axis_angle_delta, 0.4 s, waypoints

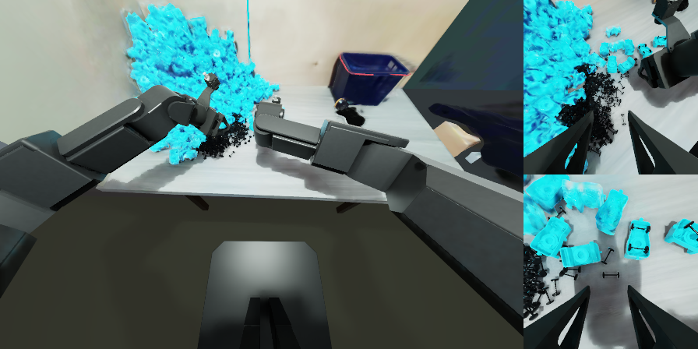R 614 -13 33, 37 -9 -93, -23 -97 0, 54. L 590 153 124, 51 -42 -75, -64 -77 -1, 49. Base. Camera 217 24 453, 49 0 -87, 1 -100 1

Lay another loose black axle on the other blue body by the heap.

right position: 0.6 0.2 0.4; rotation: -0.16 -0.74 0.65 2.1; gripper: 5.5
left gripper: 5.0
base: 0.0 0.0 0.0
